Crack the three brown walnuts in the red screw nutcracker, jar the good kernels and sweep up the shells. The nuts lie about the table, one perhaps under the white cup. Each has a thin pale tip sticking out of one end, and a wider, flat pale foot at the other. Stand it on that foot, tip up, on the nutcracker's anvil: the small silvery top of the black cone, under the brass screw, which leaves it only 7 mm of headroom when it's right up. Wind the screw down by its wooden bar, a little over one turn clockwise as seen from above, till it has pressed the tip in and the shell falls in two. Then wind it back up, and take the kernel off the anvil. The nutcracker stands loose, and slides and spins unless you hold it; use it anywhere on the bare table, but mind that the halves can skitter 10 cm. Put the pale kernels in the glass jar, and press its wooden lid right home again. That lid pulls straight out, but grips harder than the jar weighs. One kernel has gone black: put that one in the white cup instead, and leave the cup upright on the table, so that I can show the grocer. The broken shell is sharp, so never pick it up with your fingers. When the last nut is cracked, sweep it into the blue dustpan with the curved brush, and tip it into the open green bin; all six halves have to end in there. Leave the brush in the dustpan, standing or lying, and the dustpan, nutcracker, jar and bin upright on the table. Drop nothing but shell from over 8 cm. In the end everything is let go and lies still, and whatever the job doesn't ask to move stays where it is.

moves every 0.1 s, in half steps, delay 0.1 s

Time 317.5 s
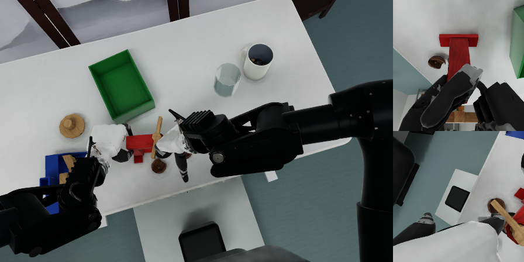C575 R478665277491580441437542566090e558584282 L450678293550587505493498600036e402586235

R442504529e438490490
R456502544e451486490
R470498557
R493500565
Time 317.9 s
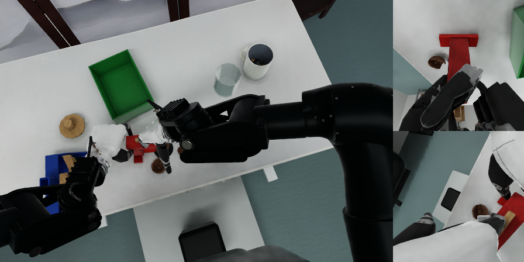C575 R468665285492580441436542565090e549583281 L450678293550587505493498600036e402586235

R514504566
R536506556
R551506549
R564506530
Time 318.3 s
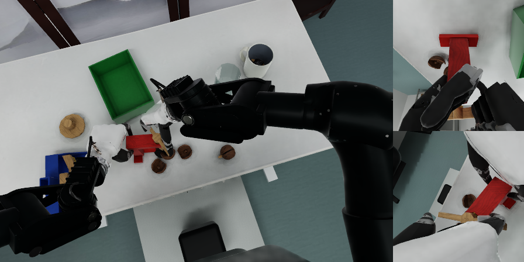C575 R472665294492580441436541565090e550584282 L450678293550587505493498600036e402586235

R570506513
R544504506
R519502506
R505502504
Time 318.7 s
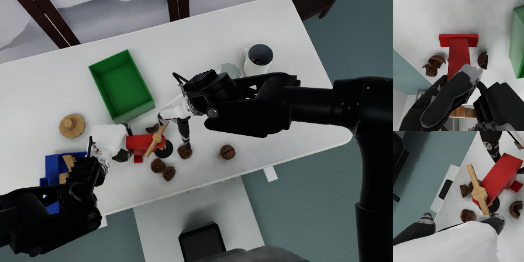C575 R481666297491581441436541566090e558583282 L450678293550587505493498600036e402586235

R504502501
R504502501
R504502501
hold
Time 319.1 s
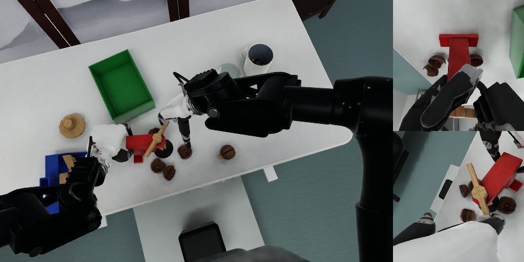C575 R482666297491581442437541566090e557583282 L450678293550587505493498600036e402586235

hold
R476502502
R450502504
R436500483
R438498464
R451498452
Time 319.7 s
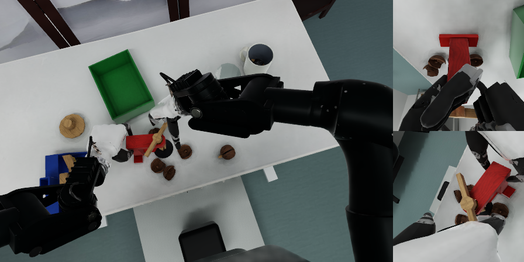C575 R472667295492581441438542566090e551584282 L450678293550587505493498600036e402586235

R462496443
R484496435
R500496437
R520496446
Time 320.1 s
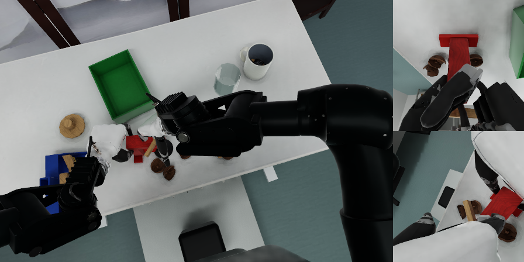C575 R469667283492581442437541566090e548582281 L450678293550587505493498600036e402586235

R532494454e520458492
R546492471e527450490
R551484486
R553486505
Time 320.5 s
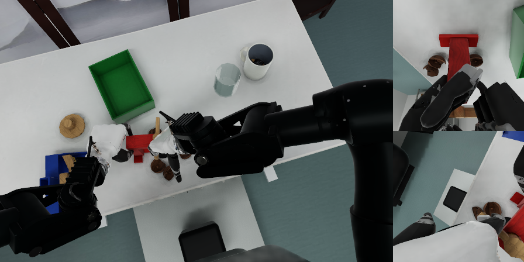C575 R479667276492581441437542565090e554577280 L450678293550587505493498600036e402586235

R554490522
R544492540e538480494
R534492549e528484492
R512488559
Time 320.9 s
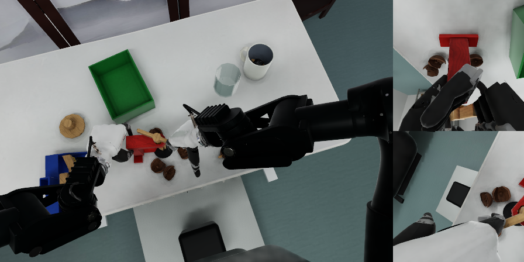C575 R488666282493580441437542565090e561574280 L450678293550587505493498600036e402586235

R499490565
R480494559
R468496552
R450496536
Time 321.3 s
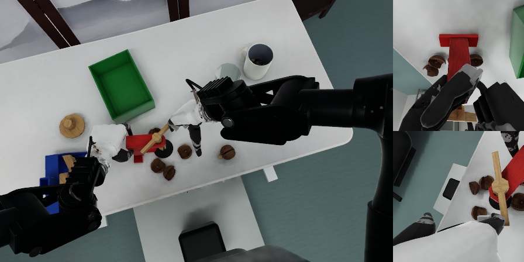C575 R487665293492581441437541566090e560575280 L450678293550587505493498600036e402586235

R439496524
R433496499
R432496483
R440496465
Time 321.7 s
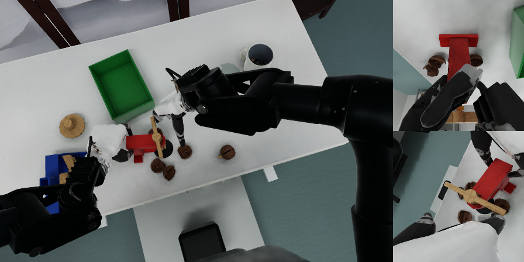C575 R477664298491581442438541566090e551578280 L450678293550587505493498600036e402586235

R448496453
R467494442
R480494434e495492496
R500492437e509486497
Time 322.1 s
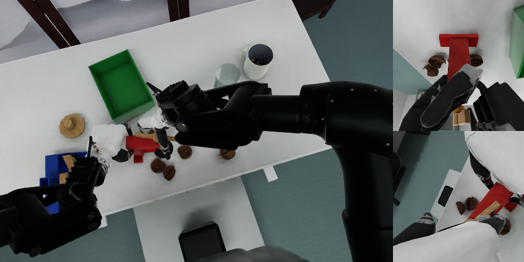C575 R468663287492581442437541566091e546577279 L450678293550587505493498600036e402586235

R518494441
R536492455
R546490465
R522470486e518460485
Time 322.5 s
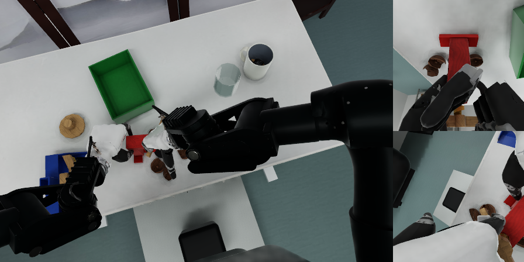C575 R475663276492581441437541565091e549573278 L450678293550587505493498600036e402586235

R497452501e499452478
R484452505
R486466504
R491482501
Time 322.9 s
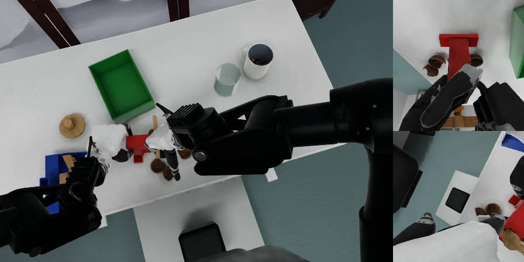C575 R475656277492581441437542566091e551567276 L450678293550587505493498600036e402586235

R494492500e494488492
R496496499e496490494
R494494498
R494496498
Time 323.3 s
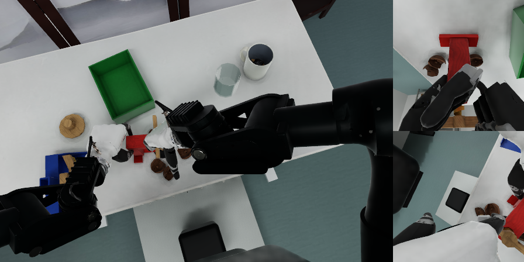C575 R475655277492581442437541566091e550566275 L450678293550587505493498600036e402586235

R494496498
hold
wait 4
R511490506500504506496
R523482512500506513500
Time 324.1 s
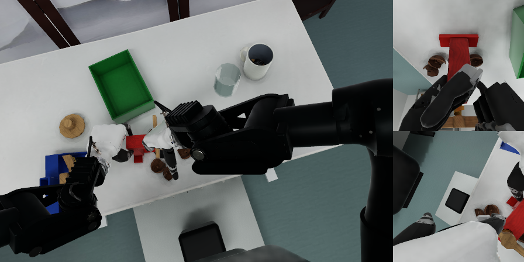C575 R475654277491581441437541566091e552566275 L450678293550587505493498600036e402586235

R547464529502512526481
R565452539501516534483
R561470544499518535483
R546494545499518534489
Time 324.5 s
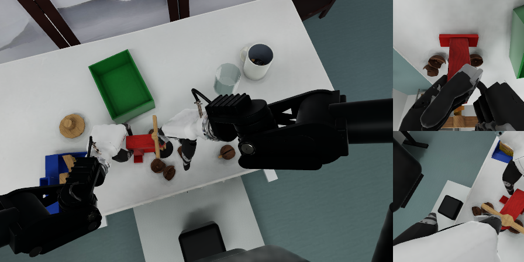C575 R484647283468577444435525572067e570567275 L450678293550587505493498600036e402586235

R524542542499516527491
R503576541498514525495
R489606534497510520495
R479620531496510518500
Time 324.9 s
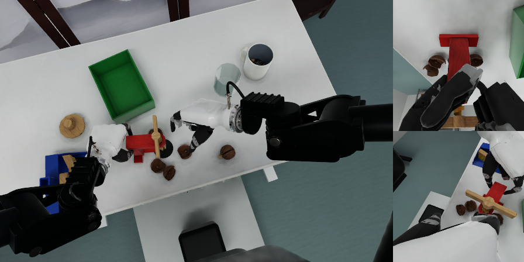C575 R486655292450570449438512578057e578576277 L450678293550587505493498600036e402586235

R477626526494508517500
R477628526496508518500
R480614521497508516495
R483598513496506511495
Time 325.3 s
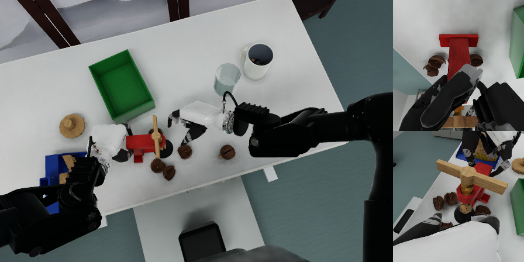C575 R481678301437562453442503581053e572598283 L450678293550587505493498600036e402586235

R487566508497504508500
R491544501498502506500e495554490
R496520499e503530492
R504514495
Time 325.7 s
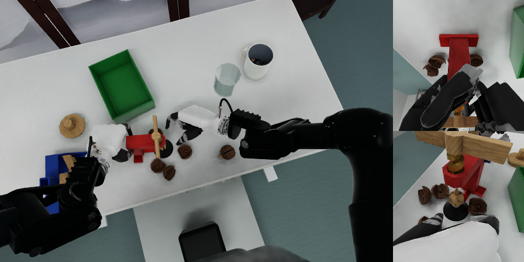C575 R478689303432557454444500583050e569611282 L450678293550587505493498600036e402586235

R501504496
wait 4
R482502485
R463502473
R456498468
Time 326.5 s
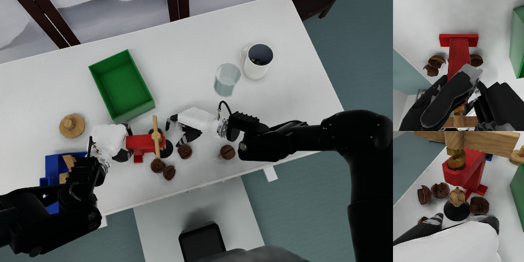C575 R476690301432558455445501583050e568613281 L450678293550587505493498600036e402586235

R462498475
R474496483
R483496488
R491498495
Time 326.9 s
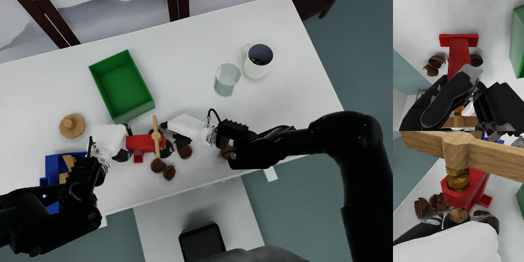C575 R470690297432558454444501583050e564614281 L450678293550587505493498600036e402586235

R496498499e507508498
R497498501500500500462e508508496
R504504501498502499462
R502502501500502500488
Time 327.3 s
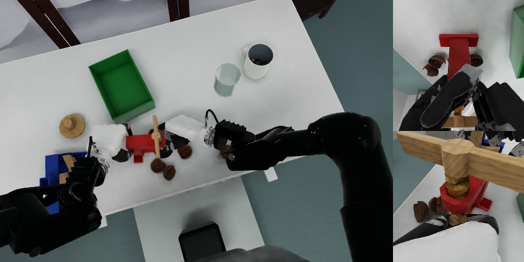C575 R469690296432557454444501583026e564615281 L450678293550587505493498600036e402586235

R501500503500500500488
R502500501498500499488
hold
hold
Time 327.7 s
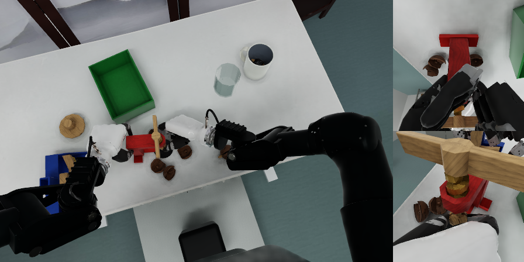C575 R469690296432557454444501583026e564615281 L450678293550587505493498600036e402586235

hold
hold
R500494500
R500488500
R522488516
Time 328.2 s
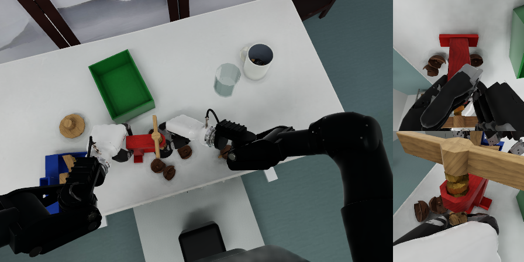C575 R469690296432557454444501583026e565614281 L450678293550587505493498600036e402586235

R545490534
R559484549505500497490
R564476555511500493490
R564446568522498486490
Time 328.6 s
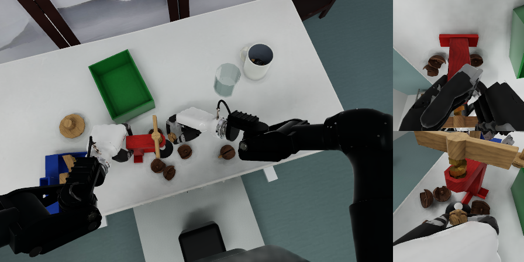C575 R478687303434559454444501583026e571610281 L450678293550587505493498600036e402586235

R565422577528496480490e546418501
R564408585532496479490e544416494
R568414586532496479490
R572436587533496477490
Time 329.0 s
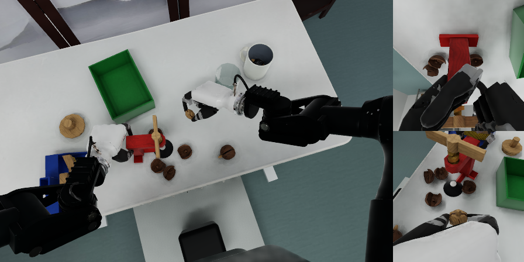C575 R492674317445576464441495580026e579596281 L450678293550587505493498600036e402586235

R571450591535496476490
R576478593534496474490
R578494596536496474490
R570508580531496477490
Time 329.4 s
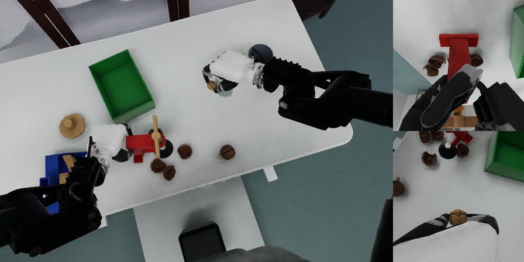C575 R508668335463591484436487576026e582587280 L450678293550587505493498600036e402586235

R557510570528496480490
R535510546517496487490
R519508525509496492490
R508504509506498496490
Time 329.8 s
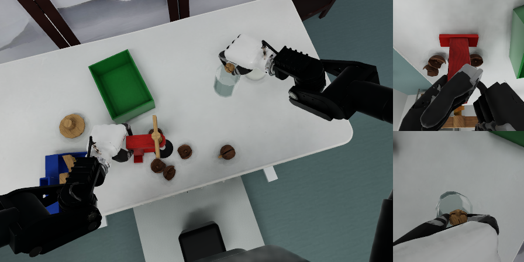C575 R519670348475597499433483572026e581588280 L450678293550587505493498600036e402586235

hold
R495500496
R496500501
hold
